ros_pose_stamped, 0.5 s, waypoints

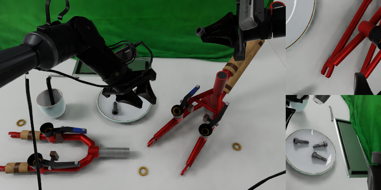R 456 -121 278, 36 81 -46, 90 -17 40, 12. L 363 19 145, -2 -61 -79, -16 -78 61, 36. Camera 33 40 536, 67 -3 -75, 0 -100 3
right_pose: {position: {x: 0.4558, y: -0.1209, z: 0.2780}, orientation: {x: -0.590, y: -0.619, z: -0.489, w: 0.173}}
right_gripper: {position: 0.0115}
left_pose: {position: {x: 0.3633, y: 0.0189, z: 0.1454}, orientation: {x: 0.943, y: -0.079, z: 0.016, w: 0.323}}
left_gripper: {position: 0.0357}

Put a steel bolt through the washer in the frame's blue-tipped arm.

right_pose: {position: {x: 0.4510, y: -0.0909, z: 0.2513}, orientation: {x: -0.584, y: -0.632, z: -0.465, w: 0.206}}
right_gripper: {position: 0.0000}
left_pose: {position: {x: 0.3772, y: 0.0507, z: 0.1641}, orientation: {x: 0.785, y: 0.445, z: -0.185, w: 0.388}}
left_gripper: {position: 0.0358}
